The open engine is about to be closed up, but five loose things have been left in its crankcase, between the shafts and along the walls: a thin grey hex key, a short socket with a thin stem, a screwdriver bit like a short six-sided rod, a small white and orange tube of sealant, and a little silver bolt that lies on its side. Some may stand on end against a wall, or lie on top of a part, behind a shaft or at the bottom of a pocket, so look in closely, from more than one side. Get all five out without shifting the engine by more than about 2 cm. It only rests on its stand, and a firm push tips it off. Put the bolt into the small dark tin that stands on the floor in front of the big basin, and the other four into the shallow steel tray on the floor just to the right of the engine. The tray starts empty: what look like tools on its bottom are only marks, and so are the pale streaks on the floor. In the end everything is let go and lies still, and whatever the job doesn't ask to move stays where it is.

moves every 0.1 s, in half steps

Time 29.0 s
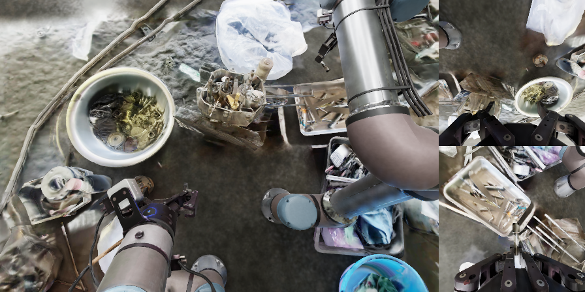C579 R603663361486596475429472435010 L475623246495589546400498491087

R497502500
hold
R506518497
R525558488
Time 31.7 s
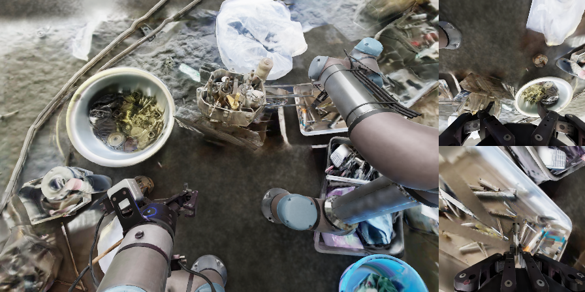C579 R624715337486595473430471435010 L475623246495589546400498491087

R500516500500500500514
R500512500500500500514
R500508500500500500514
R500504500500500500514
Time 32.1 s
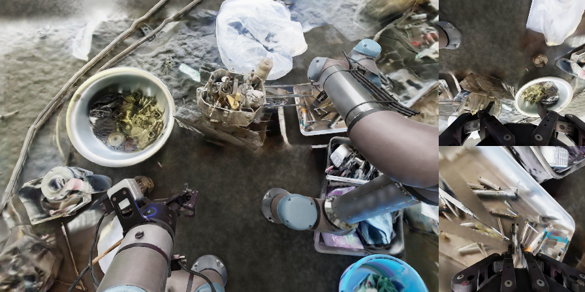C579 R624717337486595473430471435020 L475623246495589546400498491087

R500498500500500500507
R500494500
R499472499
R499450499
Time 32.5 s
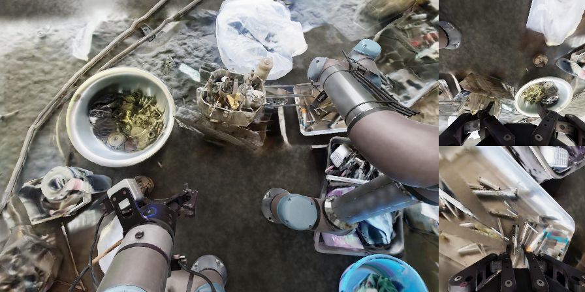C579 R624716337486595473430471435024 L475623246495589546400498491087

R497406500500500500511
R494370500500500500511
R484342499501506499511
R474322498503510497511
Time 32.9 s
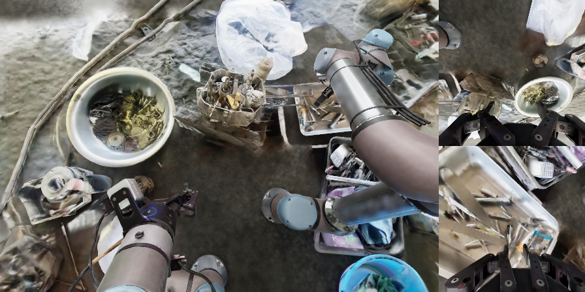C579 R623703336486595473429471435034 L475623246495589546400498491087

R476358496503510497500
R462356494504520493500
R453352491507530490500
R437346491510542487500
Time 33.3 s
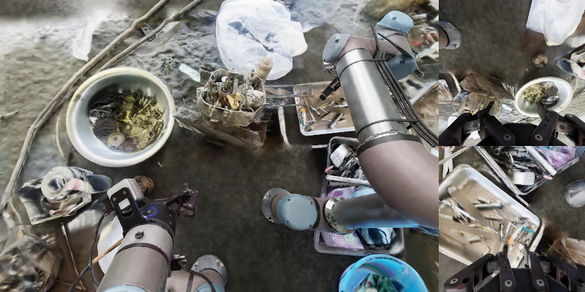C579 R619685336486596475424474441035 L475623246495589546400498491087

R427342487512552484500
R416348484512558481500
R412354483514560480500
R403362480514562480500
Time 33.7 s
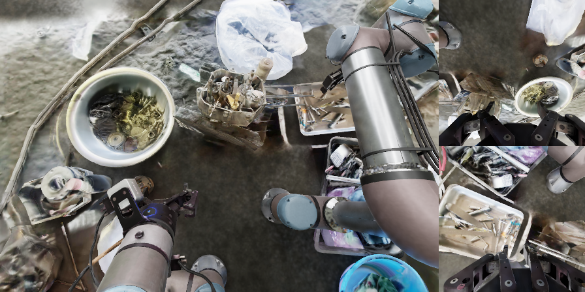C579 R610667334489598483411482459035 L475623246495589546400498491087

R399368479514562480500
R396378479514560480500
R395386478514556483500
R420416483510542487500
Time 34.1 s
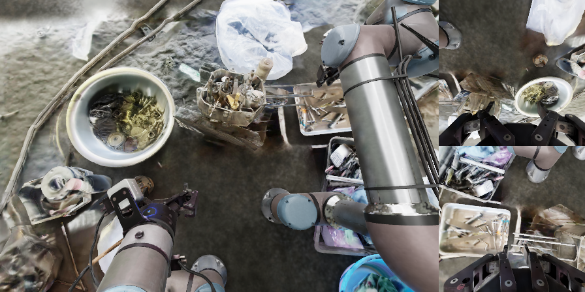C579 R598653332494599490402492482035 L475623246495589546400498491087

R446442487508528491500
R469466492504516496500
R484480496503508497500
R491488497
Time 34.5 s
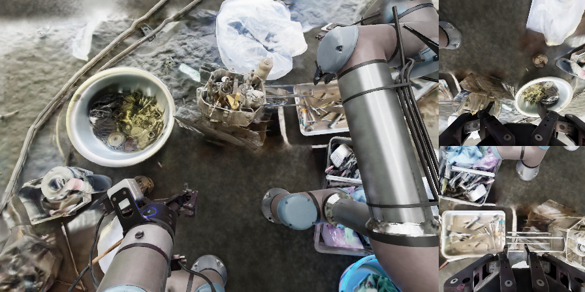C579 R593648331496600493401495490035 L475623246495589546400498491087

R496492499
R496494499
R499496499
hold
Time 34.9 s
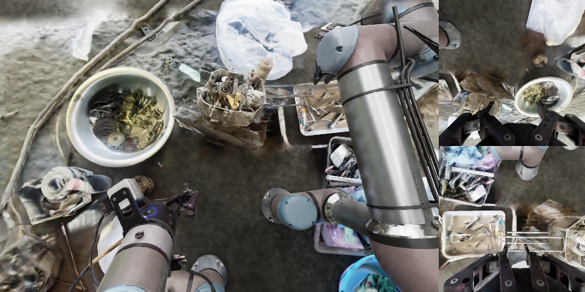C579 R593647331496600493401496491035 L475623246495589546400498491087

R480498509
R430502533
R355506561
R269514585
R294512573
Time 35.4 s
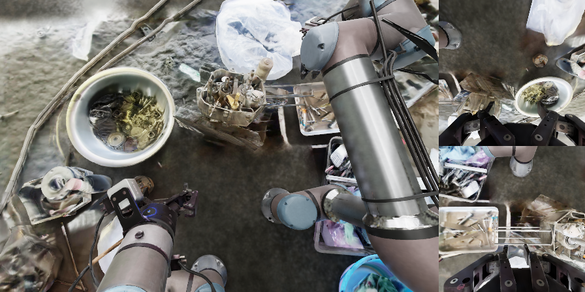C579 R578648337496600493400496491035 L475623246495589546400498491087

R236516567
R299514544
R248518531
R217522514
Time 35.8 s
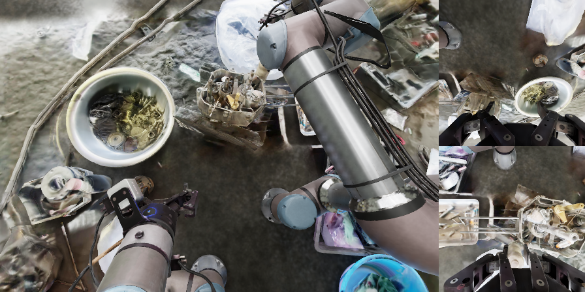C579 R550650343496600493400496491035 L475623246495589546400498491087

R267518505
R268520493
R314516484
R367512487
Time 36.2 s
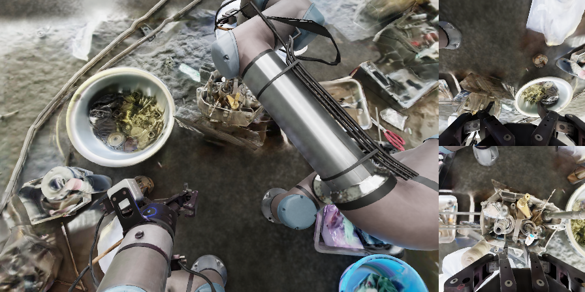C579 R523652343496600493400496491035 L475623246495589546400498491087

R415508488
R453504494
R476502496
R487500499
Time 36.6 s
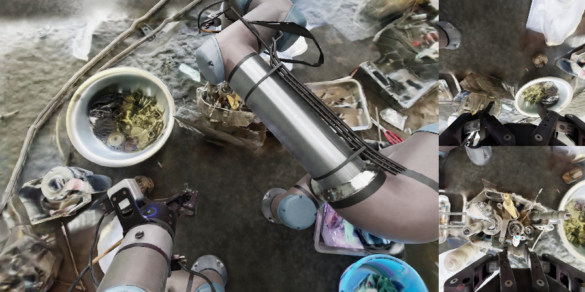C579 R515653342496600493400496491035 L475623246495589546400498491087

R494500500
R496500502
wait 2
R497512500
R497522497
R496530496499498501500
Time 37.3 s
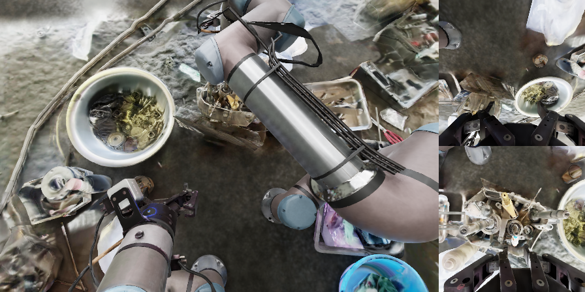C579 R515653342496600493401496491035 L475623246495589546400498491087

R497538494
R497540494
R497540494
R498540493
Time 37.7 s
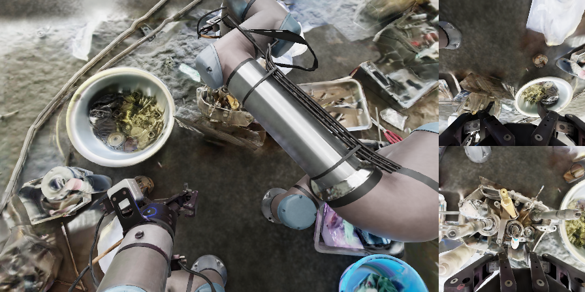C579 R514658342496600493401495490035 L475623246495589546400498491087

R498538493
R500538494
R498536496
R498536496
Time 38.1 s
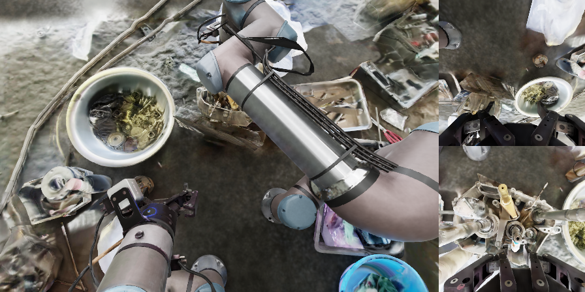C579 R514662341496600493401495490035 L475623246495589546400498491087

R498534496
R498526496
R500518497
R500512497500498500466
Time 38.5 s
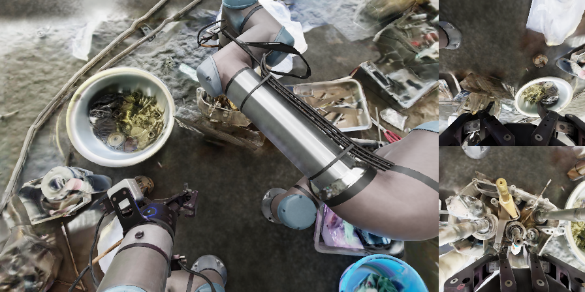C579 R514665341496600493401495490035 L475623246495589546400498491087

R500506497500498500466
R499504499500498500466
hold
R500500500500500500479
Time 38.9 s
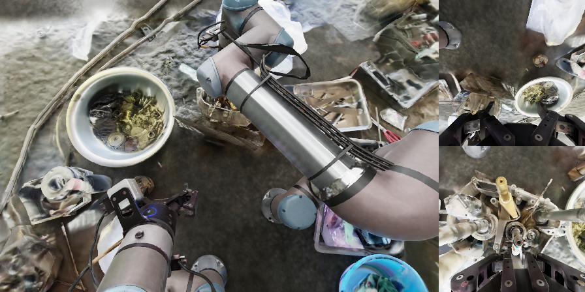C579 R514666341496600493401495490019 L475623246495589546400498491087

R500500500500500500481
R501482501500500500481
R502464504500500500481
R510444507
R517426511
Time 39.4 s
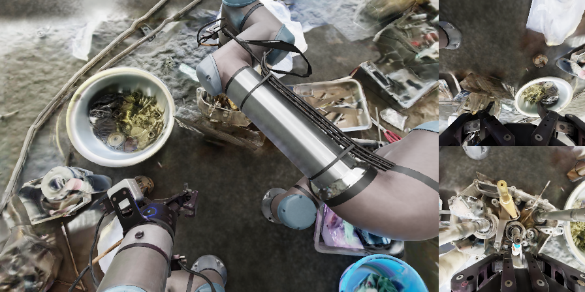C579 R514663341496600493401495490019 L475623246495589546400498491087

R544410517
R571398523
R598390530
R617386533
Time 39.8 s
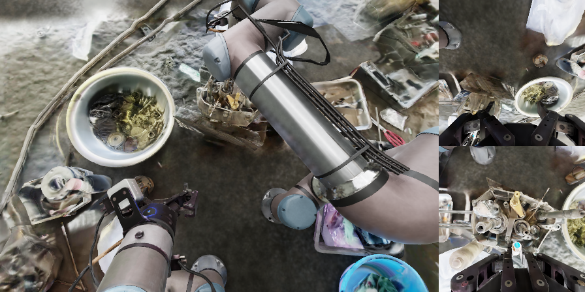C579 R521652344496600493401495490019 L475623246495589546400498491087

R630386537511500502490
R638386540521500504490
R608412531521500504490
R604418529531502505490
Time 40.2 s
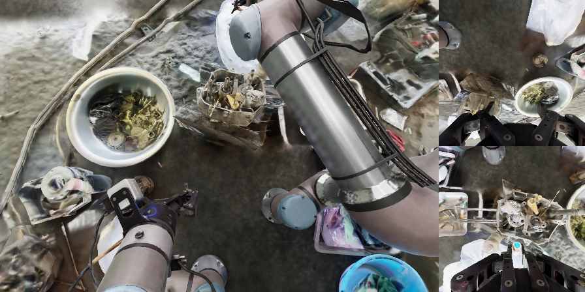C579 R536639349495600499401495489019 L475623246495589546400498491087

R600422528540502507490
R600424531550502508490
R603424531555502508490
R604424532560502510490
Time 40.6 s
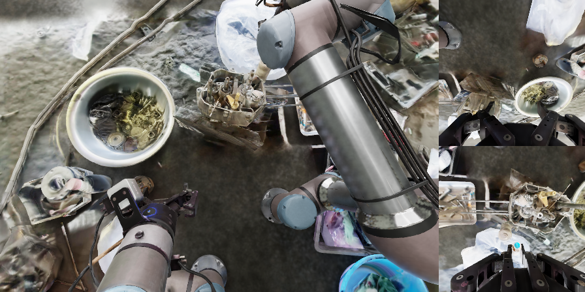C579 R548631353491598517401493489019 L475623246495589546400498491087

R604424529563502509490
R601428530560502510490
R598430527555502508490
R574448520541502506490
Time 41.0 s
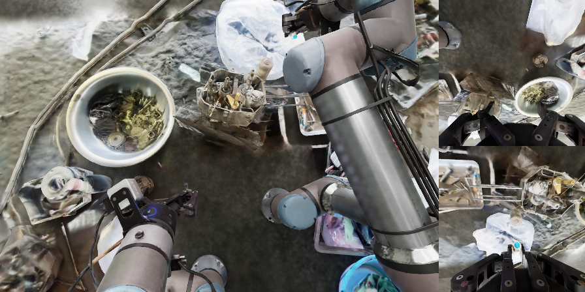C579 R560622356488590541401492488019 L475623246495589546400498491087

R550464511527500503490
R530478506514500502490
R516488501507500501490
R508492500
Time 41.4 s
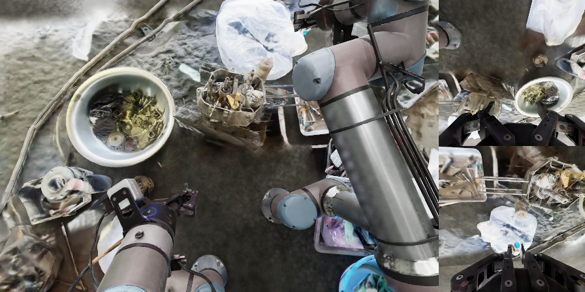C579 R565619358487587548401492487019 L475623246495589546400498491087

R504496498
R501496499
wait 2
R509508505
R533534520499500499490
R572578540497500497490
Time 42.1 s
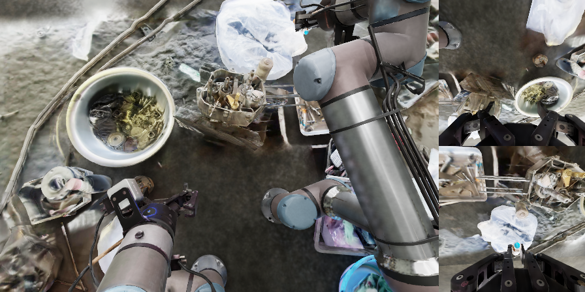C579 R566620359487586549401492487019 L475623246495589546400498491087

R622630560494500497490
R677684568493498496490
R653656554494498497490
R695690544494498497490
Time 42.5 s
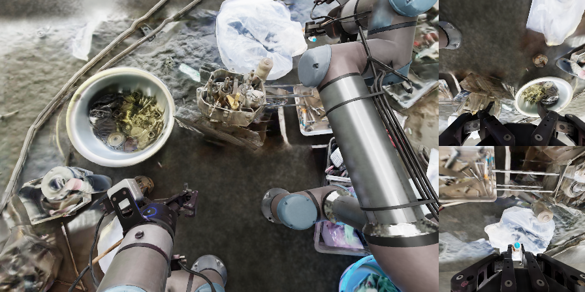C579 R583638366488588547401493487019 L475623246495589546400498491087

R648642527
R696682511
R651640503
R702682478497500500490
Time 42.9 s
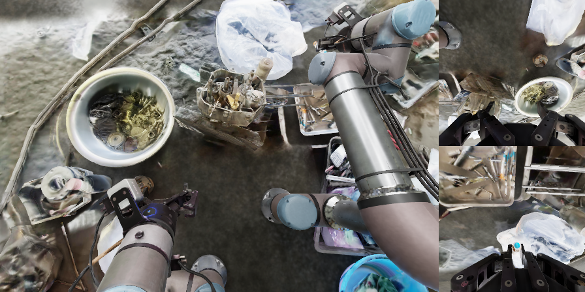C579 R603657369488588545401493487019 L475623246495589546400498491087

R656640477
R699680446
R651638453
R687672421502500504490
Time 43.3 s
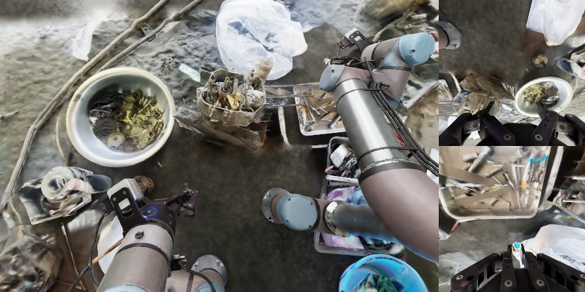C579 R625676364488589545401493487019 L475623246495589546400498491087

R640630434
R664656402504500504490
R670666375506500503490
R636634394
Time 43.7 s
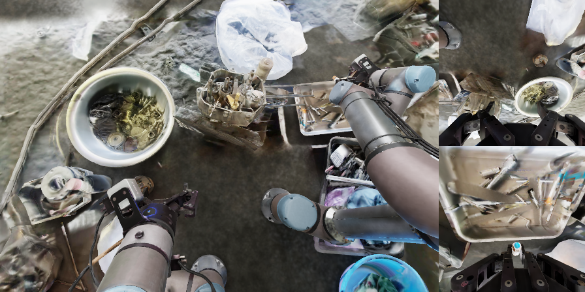C579 R644695354487588546401492487019 L475623246495589546400498491087

R631632382507502501490
R608614388506502500490
R585592404
R557564430
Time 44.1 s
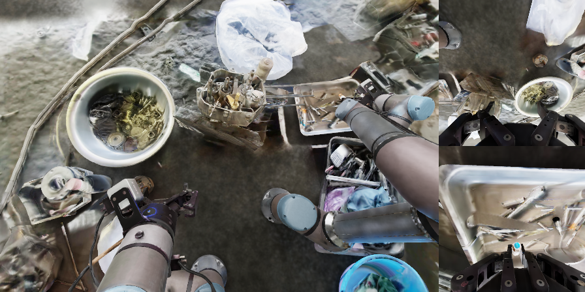C579 R658709341487587548401492487019 L475623246495589546400498491087

R534538455
R518520475
R508510488
R504506496
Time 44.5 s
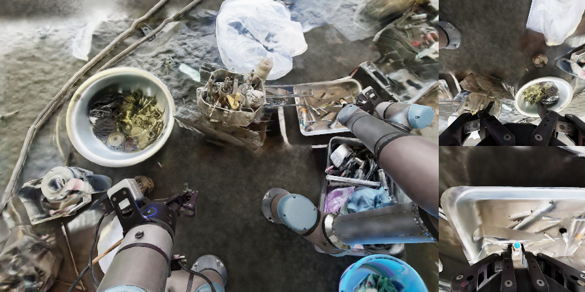C579 R661712337487586549401492488019 L475623246495589546400498491087

R503504497
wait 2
R500508500
R500516500
R500516500501500501514
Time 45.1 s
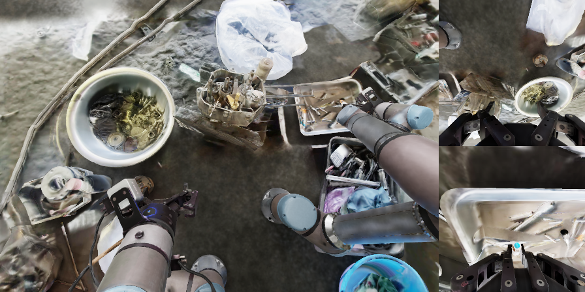C579 R661713337487586549401492488019 L475623246495589546400498491087

R500512500501500501510
R500506500501500501510
R500504500500500500510
R500498500500500500506
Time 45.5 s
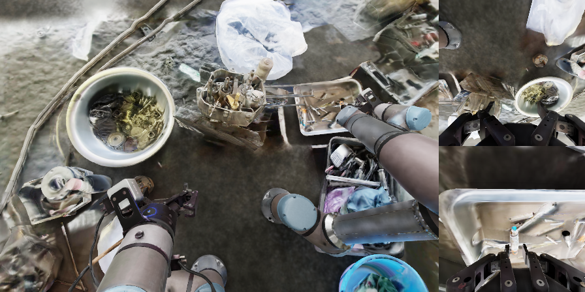C579 R661714337487586549401492488029 L475623246495589546400498491087

R499494501
R493476499
R487460496
R457434490
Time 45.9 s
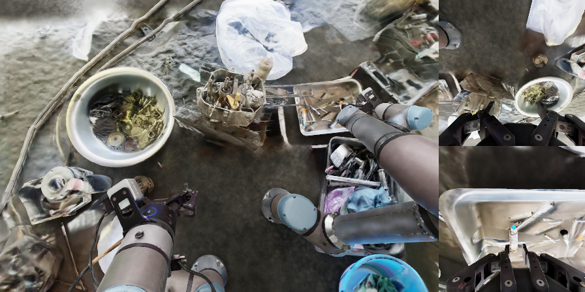C579 R661713336487586549401492488029 L475623246495589546400498491087

R432416482
R402400473
R380390467
R365386463
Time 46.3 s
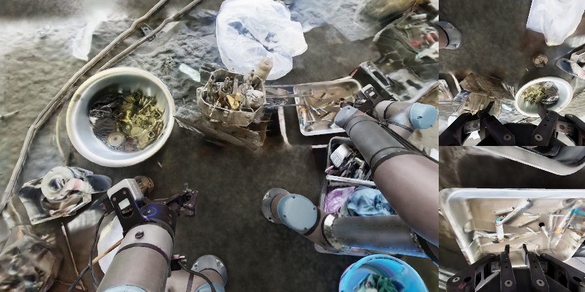C579 R651701334487586549401492488029 L475623246495589546400498491087

R393414471
R387414468
R383414467497494497500
R370404463496490496500
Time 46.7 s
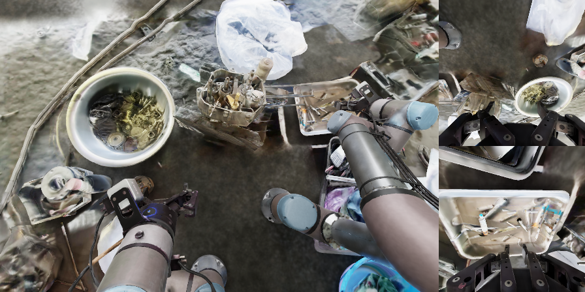C579 R636690330487586549401492487029 L475623246495589546400498491087

R359398457494482492500
R389420466494484492500
R386420464493480490500
R381418462490474488500
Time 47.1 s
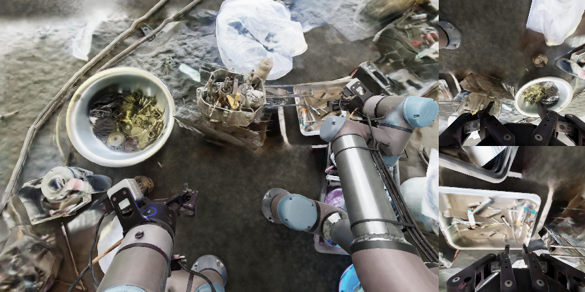C579 R621679326486588545402495480029 L475623246495589546400498491087

R367410460488468483500
R357402456485462481500
R389420466488468483500
R386418464487464482500
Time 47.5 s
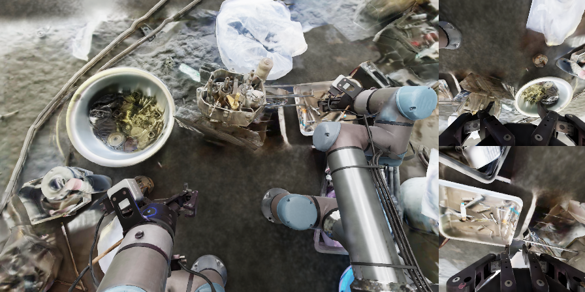C579 R606669321487591538406500467029 L475623246495589546400498491087

R381414462487460479500
R370406460485456478500
R357400456482450475500
R390420465487460479500
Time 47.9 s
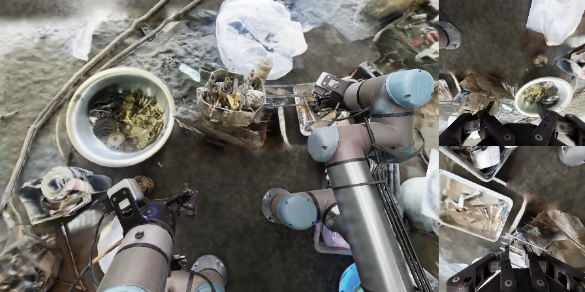C579 R591659317489595530413506450029 L475623246495589546400498491087

R386418464487460479500
R383416464487458479500
R370408460485456478500
R367406460485456478500
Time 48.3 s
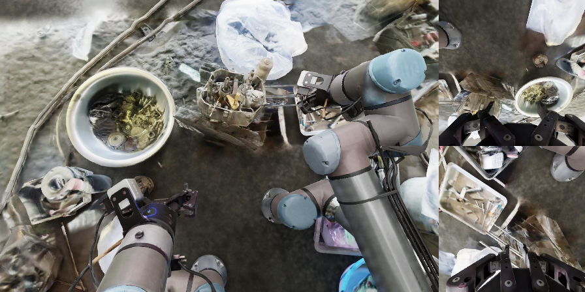C579 R576649313493597522424509435029 L475623246495589546400498491087

R370408460484458479500
R403430469490470485500
R436454478493480490500
R464472485497488494500
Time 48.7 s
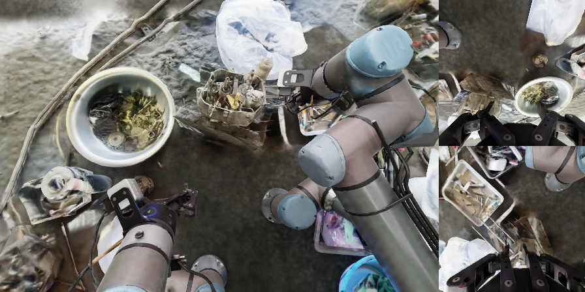C579 R563640309497599517435510425029 L475623246495589546400498491087

R483486492498494496500
R493492496
R496496499
hold
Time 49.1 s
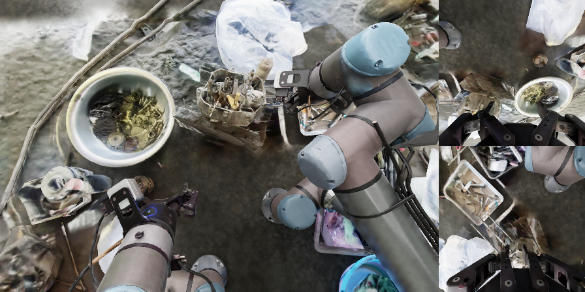C579 R562639308498599516436511424029 L475623246495589546400498491087

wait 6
R461514524
R382548561
R340568580
R356562568
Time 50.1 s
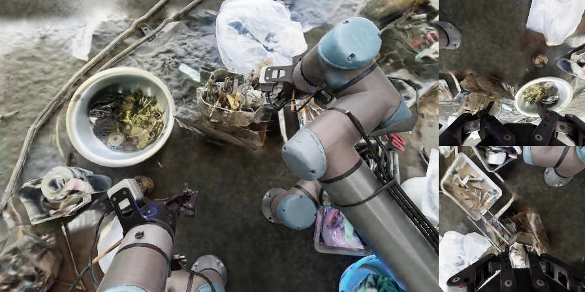C579 R552643314498599516436511424029 L475623246495589546400498491087

R397546545
R440528526
R469516512
R486508506
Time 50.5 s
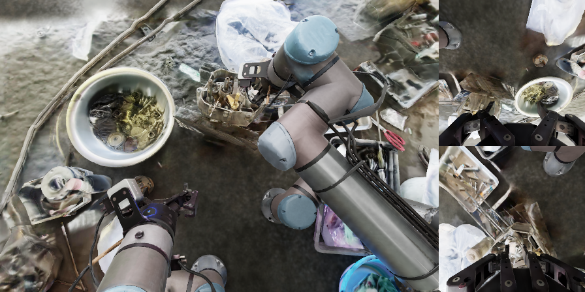C579 R542647318498599516436511424029 L475623246495589546400498491087

R494504503
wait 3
R500506500494500497500
R499512499490500496500
R499516499483498492500
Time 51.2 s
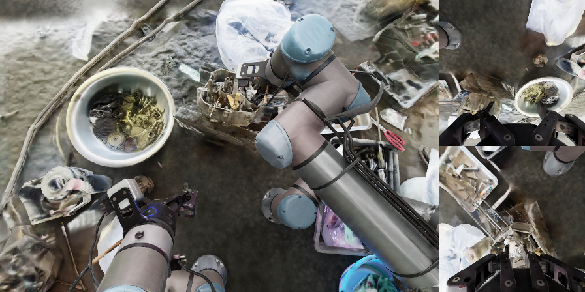C579 R541648318499599514436510424029 L475623246495589546400498491087

R499518499479498491500
R499522499483498492500
R500524497487498493500
R500526497493500496500
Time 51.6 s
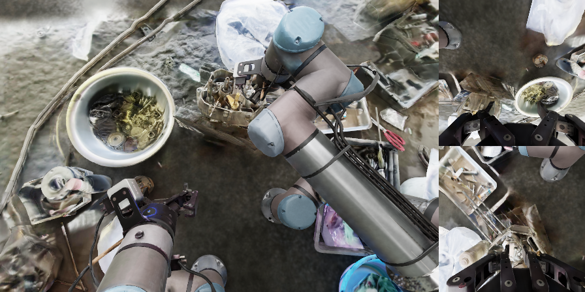C579 R541651318502600507437507422029 L475623246495589546400498491087

R500526497
R500526497
R500524497
R500518497
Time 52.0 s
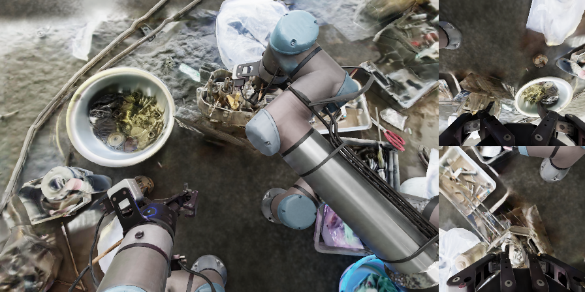C579 R541653318503600506437507422029 L475623246495589546400498491087

R500512497
R500506497500500500471
R500504497500500500471
R501502499500500500471
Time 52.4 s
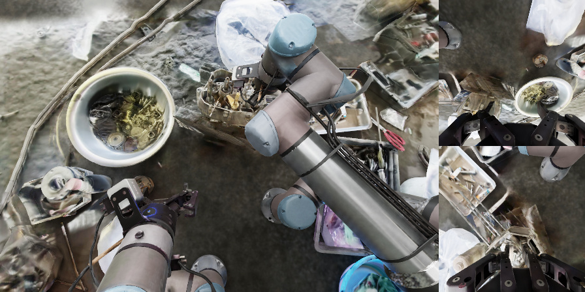C579 R541655318503600506437507423023 L475623246495589546400498491087

hold
R500498500500500500484
R500498500500500500491
R499486499500500500491
R496476496500500500491
